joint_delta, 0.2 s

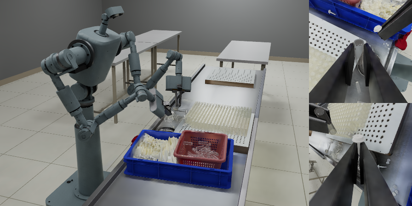R joints 137 -98 -106 -100 31 88 13, 445 31 172, 35 65 -68, 35 -76 -55, 3. L joints -132 -115 109 -116 -10 121 32, 478 111 205, 15 -52 -84, -90 -42 10, 14. Camera 973 -1678 889, -32 88 -34, 94 34 0

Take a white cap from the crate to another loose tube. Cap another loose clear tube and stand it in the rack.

R493478479533507427479497 L454498457546428482330486
